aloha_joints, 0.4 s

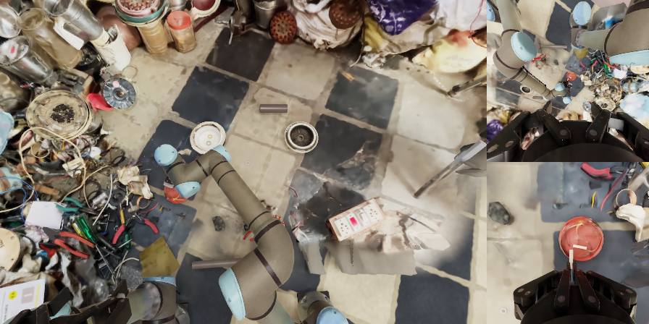R joints 122 -41 56 -105 -90 58, 610 226 83, 0 1 -100, 43 90 0, 7. L joints 0 -107 32 -15 -62 -91, 258 225 724, 47 2 -88, -3 100 1, 87. Camera 320 -19 1151, 31 -3 -95, -7 -100 0
[0.007, -1.860, 0.557, -0.260, -1.082, -1.580, 0.99, 2.122, -0.715, 0.977, -1.836, -1.577, 1.013, 0.08]

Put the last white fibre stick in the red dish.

[0.007, -1.860, 0.557, -0.260, -1.082, -1.580, 0.99, 2.205, -0.677, 0.912, -1.805, -1.575, 1.098, 0.07]
